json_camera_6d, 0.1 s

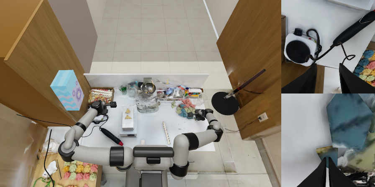R 523 230 1393, 1 51 86, -2 -86 51, 3. L -280 144 1148, 1 50 86, 25 84 -49, 33. Camera 1346, -1 -50 -86
{"right": {"position": [0.523, 0.230, 1.393], "rotation": [-1.000, 0.026, -0.002, -0.024, -0.862, 0.506], "gripper": 0.003}, "left": {"position": [-0.280, 0.144, 1.148], "rotation": [0.969, -0.216, 0.118, 0.246, 0.837, -0.489], "gripper": 0.033}}

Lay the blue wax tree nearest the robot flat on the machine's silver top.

{"right": {"position": [0.524, 0.230, 1.395], "rotation": [-1.000, 0.024, 0.000, -0.021, -0.866, 0.499], "gripper": 0.004}, "left": {"position": [-0.280, 0.144, 1.149], "rotation": [0.969, -0.215, 0.118, 0.245, 0.837, -0.489], "gripper": 0.034}}
